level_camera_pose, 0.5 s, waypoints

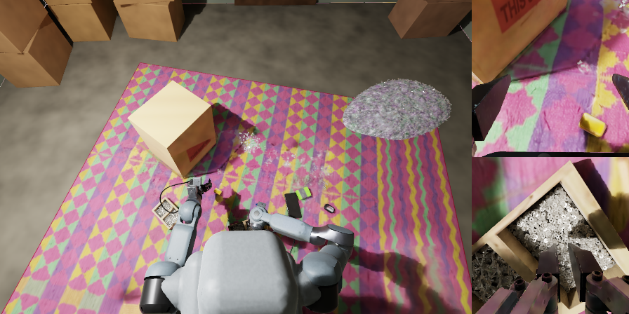R 126 1392 214, 1 100 -2, 95 -1 -32, 12. L -182 1228 453, 5 64 77, 100 -4 -3, 89. Camera 1440, 1 90 44, 100 -1 0
R531848303501600498595499468012 L455807363505564577600496497089

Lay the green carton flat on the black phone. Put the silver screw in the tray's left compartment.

R558842322507600505581497441055 L474822340494589545593488535030
